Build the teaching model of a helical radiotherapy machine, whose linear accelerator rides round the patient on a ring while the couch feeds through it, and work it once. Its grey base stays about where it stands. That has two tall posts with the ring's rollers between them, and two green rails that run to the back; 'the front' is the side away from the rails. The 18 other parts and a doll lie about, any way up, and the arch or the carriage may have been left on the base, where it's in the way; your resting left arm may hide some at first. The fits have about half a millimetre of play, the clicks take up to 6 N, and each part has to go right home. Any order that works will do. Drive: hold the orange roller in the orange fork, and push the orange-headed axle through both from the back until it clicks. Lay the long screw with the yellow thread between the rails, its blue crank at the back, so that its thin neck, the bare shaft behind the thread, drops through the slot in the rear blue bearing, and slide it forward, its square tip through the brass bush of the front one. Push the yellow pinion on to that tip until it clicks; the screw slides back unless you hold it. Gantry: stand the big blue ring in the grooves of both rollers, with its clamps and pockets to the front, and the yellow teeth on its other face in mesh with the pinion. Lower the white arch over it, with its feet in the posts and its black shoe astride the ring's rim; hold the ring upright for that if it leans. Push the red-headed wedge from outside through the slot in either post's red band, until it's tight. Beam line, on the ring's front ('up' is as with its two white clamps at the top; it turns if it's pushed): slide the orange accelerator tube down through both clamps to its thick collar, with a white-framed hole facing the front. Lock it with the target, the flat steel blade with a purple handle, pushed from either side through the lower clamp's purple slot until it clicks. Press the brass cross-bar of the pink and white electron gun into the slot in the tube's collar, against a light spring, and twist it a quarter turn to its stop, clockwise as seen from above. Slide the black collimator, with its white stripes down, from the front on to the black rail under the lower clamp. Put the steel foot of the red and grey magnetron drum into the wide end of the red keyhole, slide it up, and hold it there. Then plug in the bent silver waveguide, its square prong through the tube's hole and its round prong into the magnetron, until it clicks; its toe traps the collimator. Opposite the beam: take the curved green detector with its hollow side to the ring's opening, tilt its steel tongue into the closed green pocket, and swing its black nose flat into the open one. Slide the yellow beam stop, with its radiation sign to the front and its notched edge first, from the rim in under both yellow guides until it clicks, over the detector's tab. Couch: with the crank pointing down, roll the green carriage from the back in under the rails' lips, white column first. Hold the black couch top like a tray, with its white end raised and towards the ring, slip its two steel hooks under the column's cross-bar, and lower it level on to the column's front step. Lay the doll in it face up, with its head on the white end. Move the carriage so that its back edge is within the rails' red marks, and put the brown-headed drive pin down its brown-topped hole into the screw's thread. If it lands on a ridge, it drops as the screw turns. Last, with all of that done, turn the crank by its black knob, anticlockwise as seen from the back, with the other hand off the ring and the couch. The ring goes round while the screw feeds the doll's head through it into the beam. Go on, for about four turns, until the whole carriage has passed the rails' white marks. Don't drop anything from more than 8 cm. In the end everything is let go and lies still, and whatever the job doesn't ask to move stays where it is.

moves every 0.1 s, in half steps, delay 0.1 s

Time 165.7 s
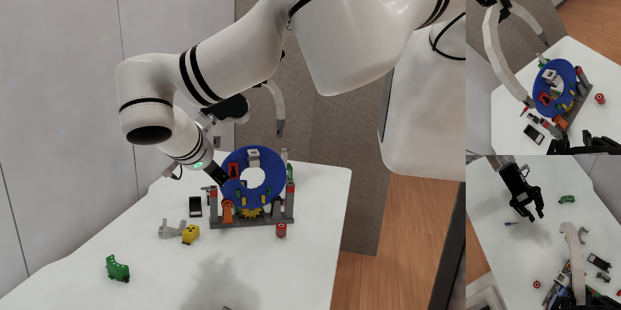C521 R518535453479596480438503578016e578445503 L496571413520560578568549445025e522497331

R497518490502532499490
R499532490504532499490
R503546495505534496490
R506558498505536496490
R505558496505532496490
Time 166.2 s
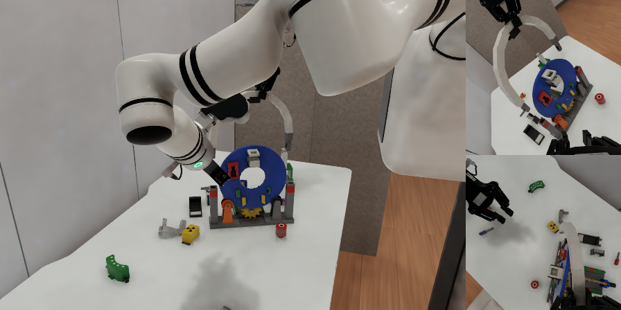C521 R518544456478597490468502595016e581434479 L496571413520560578568549445025e522497331

R506544498505520496490
R502536499503512497490
R501536502502512499490
R502534506502512499490
R503528503502508499490
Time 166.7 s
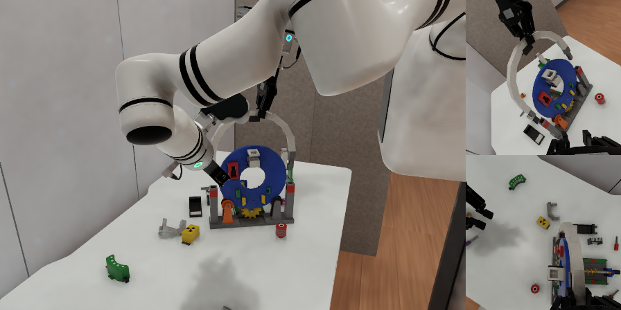C521 R519556456479598497485500599016e578437464 L496571413520560578568549445025e522497331

R501518504
R501514504e496510472
R499514504e498512469
R499516498
R500516500
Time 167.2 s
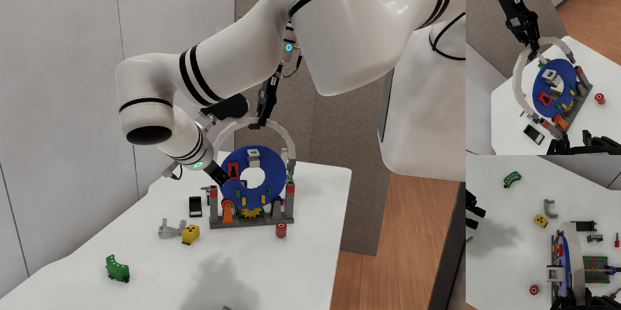C521 R519559456478598497487500599016e576439459 L496571413520560578568549445025e522497331

R499516504
R501512502e497510480
R502506501e501506481
hold
hold
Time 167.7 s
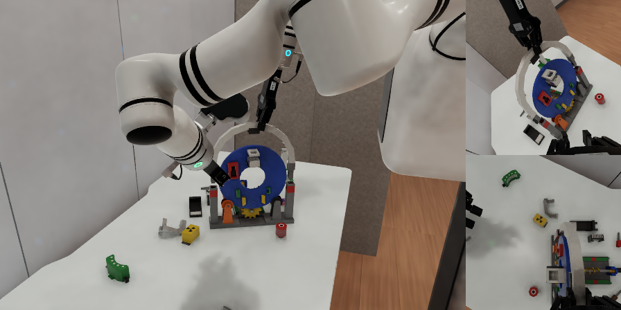C521 R519562456478598498487500599016e575441456 L496571413520560578568549445025e522497331

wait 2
R500506500
R498512499
R498514499499502498490
R496512499e495512481
R496510499e497512480
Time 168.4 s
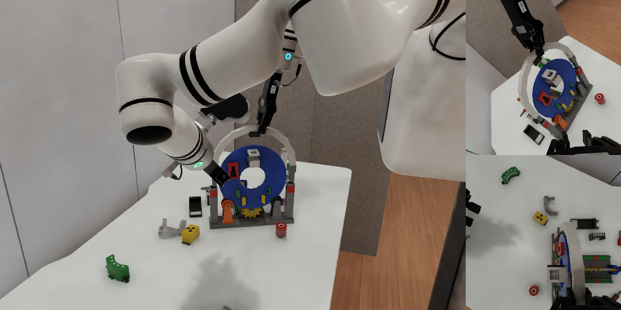C521 R519564456479598497487500599016e574442455 L496571413520560578568549445025e522497331

R498508499
R498508501
R500506500
hold
hold
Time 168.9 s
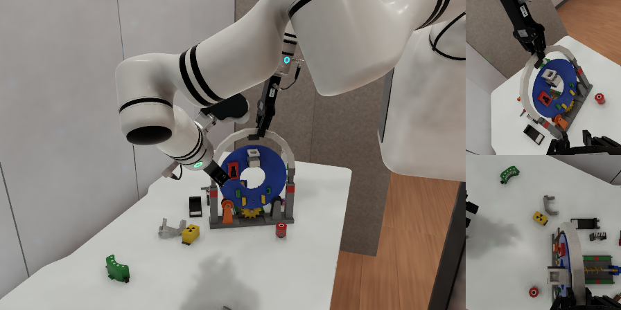C521 R519565456479598498488500599016e573444453 L496571413520560578568549445025e522497331

hold
R500510500
R500518500
R501514502
R501512502
R500514500
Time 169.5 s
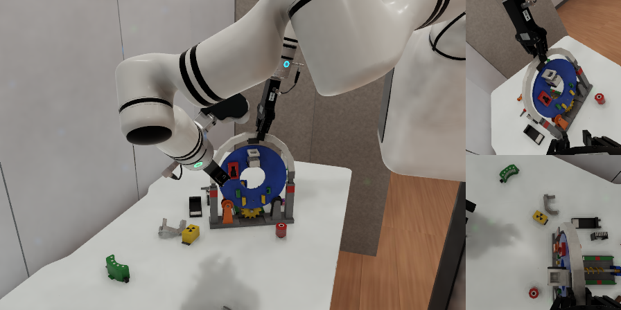C521 R518568456479598498488500599016e572445453 L496571413520560578568549445025e522497331

R501514502
R501514502
R502516501
R502510501
R501504502
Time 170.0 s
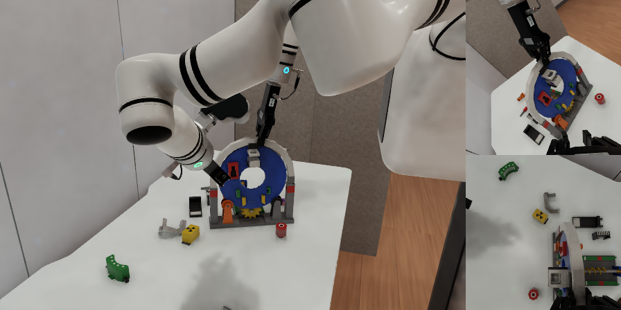C521 R519571456479598498488500599016e571447453 L496571413520560578568549445025e522497331

hold
Re500504492
hold
R502502499
R500502500500500500514
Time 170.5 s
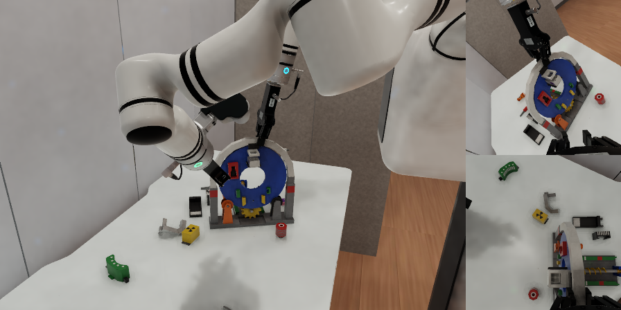C521 R519571456479598497488500599016e571447453 L496571413520560578568549445025e522497331

R500502500500500500509
R500500500500500500507
hold
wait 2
R502486501
R507472502
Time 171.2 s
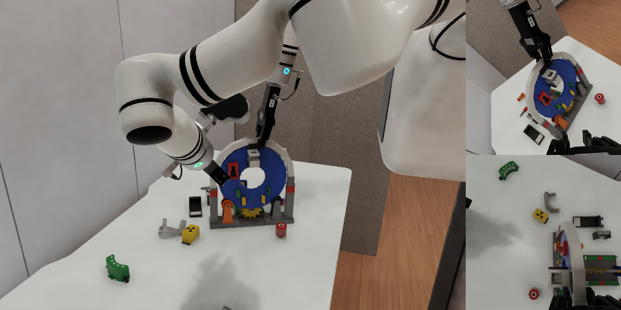C521 R519571456479598497488500599025e571447453 L496571413520560578568549445025e522497331

R509452502
R510440499
R505460496
R501484498
hold
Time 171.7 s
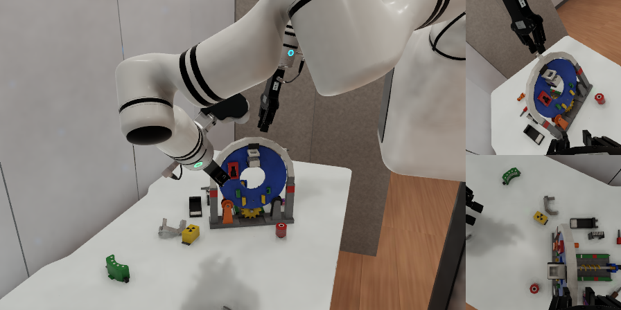C521 R521562456479598497488500599025e577441452 L496571413520560578568549445025e522497331

hold
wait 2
R496492514502502506494
R491484526501504510494
R480506539500506515500
R473532545499506517500
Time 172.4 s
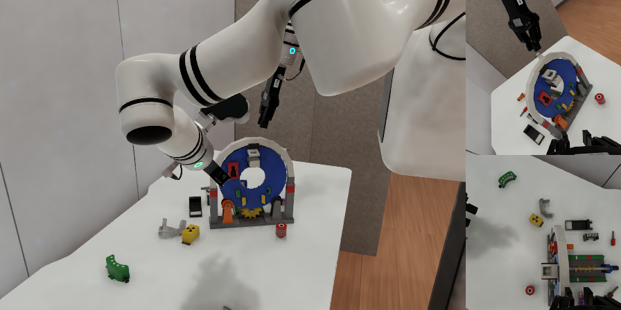C521 R519560460474597498489499599020e577440455 L496571413520560578568549445025e522497331

R481542545499508513500
R480542547499508511500
R478548546499506511500
R479552552499508511500
R479554552499508511500
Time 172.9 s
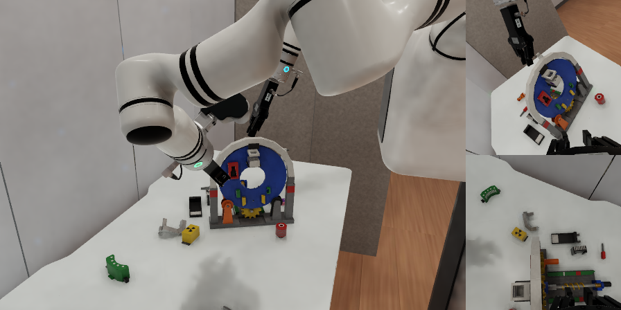C521 R513571470463593499492498600020e569444469 L496571413520560578568549445025e522497331

R480556553499508511500
R482556553500508508500
R479554552500506508500
R474556549499504511500e482570584
R479556550499506511500e490574582
